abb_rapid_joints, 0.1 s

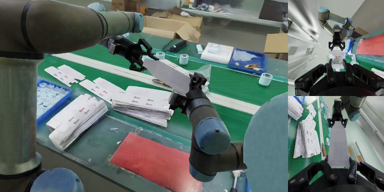R joints 122 -68 125 -226 -96 111, 492 135 286, 87 44 -20, 32 -21 92, 68. L joints 101 -62 78 -39 -157 49, 527 291 313, -19 -97 -16, -33 21 -92, 43. Camera -116 9 729, 69 34 -64, 45 -89 0
T_ROB_R: MoveAbsJ [122.3,-67.6,125.2,-225.5,-95.6,111.5], vmax, fine, tool0;
T_ROB_R: g_MoveTo 68.0;
T_ROB_L: MoveAbsJ [100.6,-62.0,78.4,-39.1,-156.9,48.8], vmax, fine, tool0;
T_ROB_L: g_MoveTo 43.2;

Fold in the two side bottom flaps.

T_ROB_R: g_MoveTo 27.5;
T_ROB_L: MoveAbsJ [100.3,-62.2,79.1,-39.9,-157.1,48.5], vmax, fine, tool0;
T_ROB_L: g_MoveTo 17.9;
